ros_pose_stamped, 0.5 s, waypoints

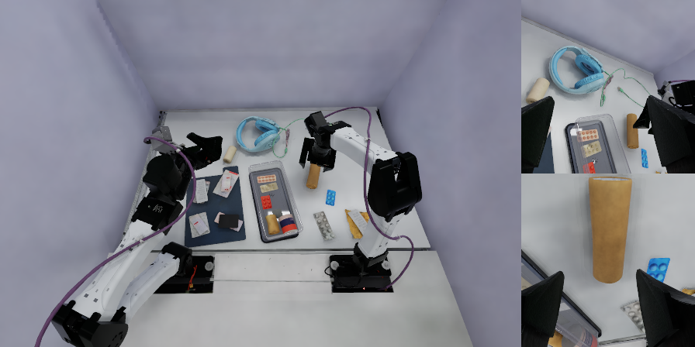R 364 -179 90, 30 -9 -95, -25 -97 1, 76. L 304 200 320, 98 -17 -1, -13 -77 62, 96. Camera -114 37 846, 51 0 -86, 0 -100 0
right_pose: {position: {x: 0.3636, y: -0.1786, z: 0.0902}, orientation: {x: 0.980, y: -0.125, z: 0.155, w: 0.024}}
right_gripper: {position: 0.0760}
left_pose: {position: {x: 0.3039, y: 0.1998, z: 0.3204}, orientation: {x: 0.688, y: 0.175, z: 0.643, w: 0.289}}
left_gripper: {position: 0.0960}

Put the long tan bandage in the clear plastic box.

right_pose: {position: {x: 0.3829, y: -0.1931, z: 0.0920}, orientation: {x: 0.974, y: -0.137, z: 0.179, w: 0.029}}
right_gripper: {position: 0.0759}
left_pose: {position: {x: 0.3039, y: 0.1997, z: 0.3207}, orientation: {x: 0.687, y: 0.175, z: 0.643, w: 0.290}}
